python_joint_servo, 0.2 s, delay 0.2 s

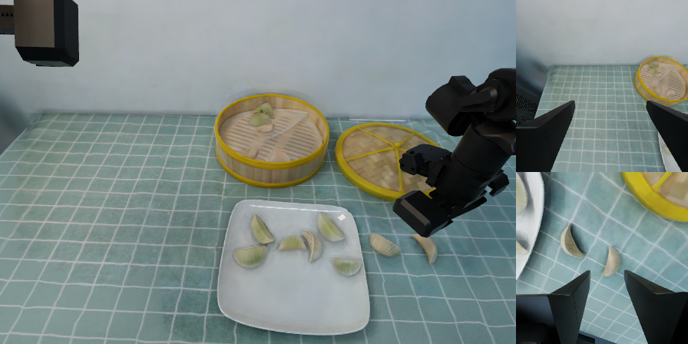R joints 7 103 70 -58 0 -22, 312 -259 75, -1 0 -100, 49 -87 0, 41. L joints -1 73 84 -52 0 0, 353 295 336, 75 0 -66, -1 -100 -1, 86. Camera 8 39 495, 71 -2 -71, -1 -100 2
right.servo_j([0.125, 1.792, 1.226, -1.012, -0.001, -0.388])
right.gripper.move(0.041)
left.servo_j([-0.010, 1.275, 1.469, -0.908, -0.003, 0.004])
left.gripper.move(0.086)

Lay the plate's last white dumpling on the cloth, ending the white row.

right.servo_j([0.137, 1.786, 1.243, -1.034, -0.002, -0.374])
right.gripper.move(0.040)
